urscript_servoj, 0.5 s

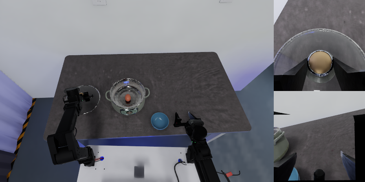R joints 7 0 1 -11 -3 14, 236 -266 128, 96 17 -22, 11 -96 -27, 91. L joints 13 76 47 -10 0 0, 379 387 128, 71 16 -69, 22 -98 0, 47. Camera -122 46 986, 53 -3 -85, -3 -100 2
servoj([0.1249, 0.0034, 0.0190, -0.1865, -0.0550, 0.2525]) # right
rq_move(0) # right
servoj([0.2343, 1.3199, 0.8195, -0.1803, -0.0003, -0.0086]) # left
rq_move(123) # left

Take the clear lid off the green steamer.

servoj([0.2241, 1.4351, 0.6605, 0.1733, -0.0048, -0.0087]) # left
rq_move(247) # left
